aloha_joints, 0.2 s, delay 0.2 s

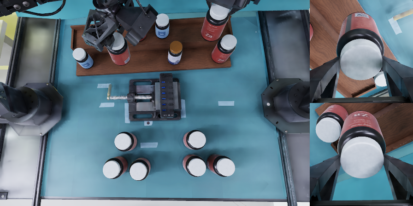R joints -35 5 -9 -1 96 -98, 222 -163 259, -1 -2 -100, 46 89 -3, 49. L joints 25 5 -2 0 89 56, 159 128 219, -1 5 -100, -85 52 4, 47. Camera -133 4 676, 22 3 -97, -1 -100 -3
[0.442, 0.081, -0.038, -0.007, 1.553, 0.978, 0.67, -0.618, 0.085, -0.160, -0.020, 1.671, -1.716, 0.69]

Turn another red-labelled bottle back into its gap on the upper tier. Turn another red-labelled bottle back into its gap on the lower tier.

[0.496, 0.139, -0.032, -0.013, 1.458, 0.795, 0.49, -0.739, 0.147, -0.194, -0.012, 1.630, -2.056, 0.50]
